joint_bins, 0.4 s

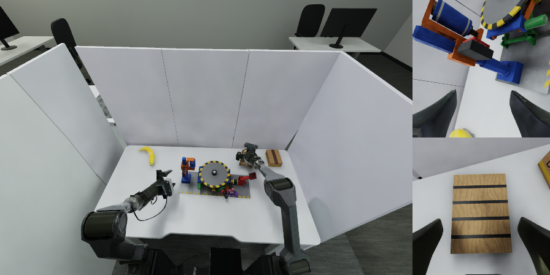R joints 16 136 -101 -33 34 53, 563 -216 49, 55 -14 -82, -26 -97 0, 99. L joints 6 86 -23 49 -40 38, 345 233 145, 80 -40 -45, -56 -22 -80, 69. Camera -95 19 944, 68 4 -73, 5 -100 0

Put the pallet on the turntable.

128 133 123 129 129 124 255 128 128 128 128 128 128 179
